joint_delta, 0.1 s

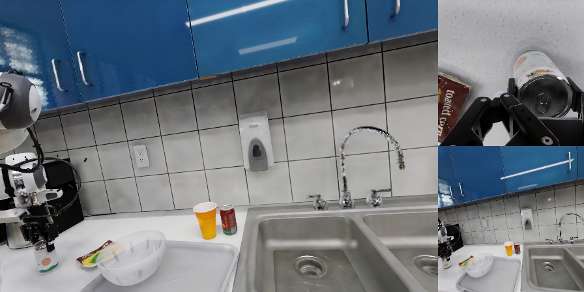R joints 26 34 19 -99 -13 130 48, 490 451 79, -1 -1 -100, 1 100 -1, 58. Camera -64 -371 430, 97 23 -11, 21 -97 -15

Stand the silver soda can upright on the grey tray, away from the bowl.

R500486497481497512502460
